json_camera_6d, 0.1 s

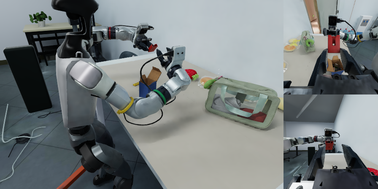R 90 -188 715, -37 -81 46, 91 -21 35, 43. L 39 -211 783, 48 60 -64, -87 22 -44, 29. Camera 483, 0 -86 -50
{"right": {"position": [0.090, -0.188, 0.715], "rotation": [0.183, -0.551, -0.814, 0.913, -0.213, 0.349], "gripper": 0.043}, "left": {"position": [0.039, -0.211, 0.783], "rotation": [0.126, -0.769, -0.627, -0.869, 0.219, -0.443], "gripper": 0.029}}

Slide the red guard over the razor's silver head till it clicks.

{"right": {"position": [0.083, -0.195, 0.717], "rotation": [0.231, -0.529, -0.816, 0.886, -0.232, 0.401], "gripper": 0.044}, "left": {"position": [0.045, -0.224, 0.766], "rotation": [0.091, -0.794, -0.601, -0.869, 0.232, -0.437], "gripper": 0.000}}
